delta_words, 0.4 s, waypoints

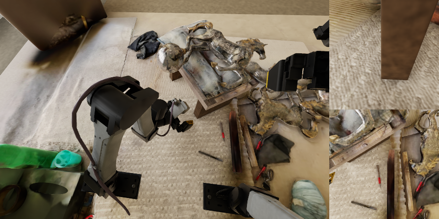R 284 259 181, 4 90 44, 99 1 -11, 94. L 70 601 258, 81 43 39, 46 -5 -89, 94. Camera 696, -4 90 42, 100 5 0

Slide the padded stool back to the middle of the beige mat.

R right 0 L right 28 down 12 near 3 tipaway 3 cw 5 tipright 2
